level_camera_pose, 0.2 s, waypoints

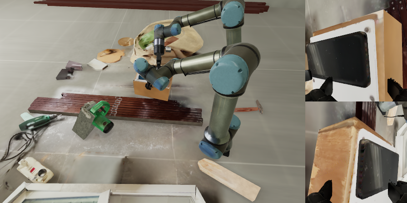R 44 777 1061, -2 64 -76, -2 -77 -64, 88. L 7 770 940, 21 79 58, -26 61 -75, 88. Camera 970, 0 72 69, 100 0 0
R511694515498564424498423436088 L502692485521579558474561425088

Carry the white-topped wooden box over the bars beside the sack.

R511694517498564423498423436087 L502692488521578559473562426088
